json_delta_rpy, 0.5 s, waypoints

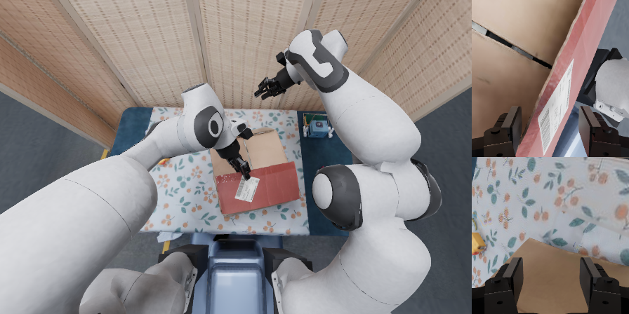R 726 -85 288, -1 66 -75, 31 -71 -63, 42. L 365 -13 285, -41 -41 -81, -59 -57 58, 42. Camera 174 2 889, 39 2 -92, 5 -100 0

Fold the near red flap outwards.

{"right": {"position": {"x": -75.3, "y": 15.8, "z": 0.9}, "rotation": {"roll": -3.5, "pitch": 3.8, "yaw": 0.1}}, "left": {"position": {"x": -83.6, "y": -9.4, "z": 48.6}, "rotation": {"roll": 2.5, "pitch": -1.5, "yaw": -0.3}}}
